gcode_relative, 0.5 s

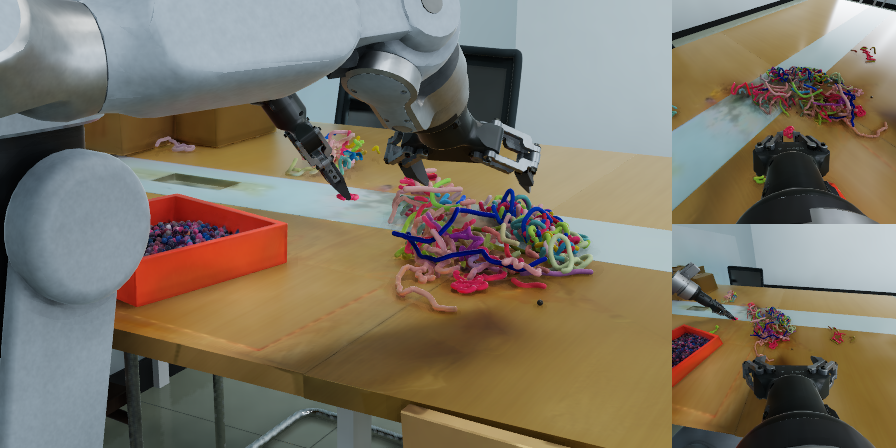R 295 -353 173, 78 18 -61, 25 -97 3, 102. L 531 1 69, 44 -35 -83, -62 -78 0, 22. Camera -579 -872 416, 75 60 -27, 62 -78 -1

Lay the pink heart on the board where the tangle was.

T2 G91 G1 X102.0 Y75.6 Z-18.8 A0.2 B0.0 C12.6 S0.0
